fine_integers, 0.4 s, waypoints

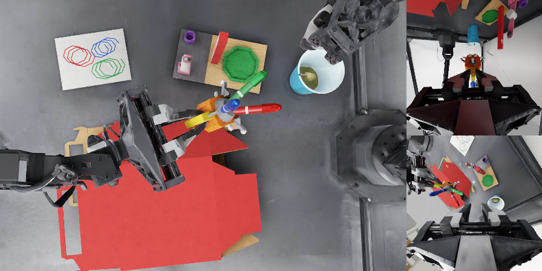R 173 -205 325, -13 35 -93, 74 -59 -32, 27. L 58 -43 262, 35 -86 -38, 93 37 2, 12. Camera 1 -9 867, 6 -7 -100, -2 -100 7
17337,-20483,32500,-25120,-11551,-392,2732,5824,-4283,26160,11574,16771,-7475,1191

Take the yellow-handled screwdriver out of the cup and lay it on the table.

16402,-24829,24085,-20548,-15022,-1839,2820,5826,-4287,26167,11581,16757,-7468,0
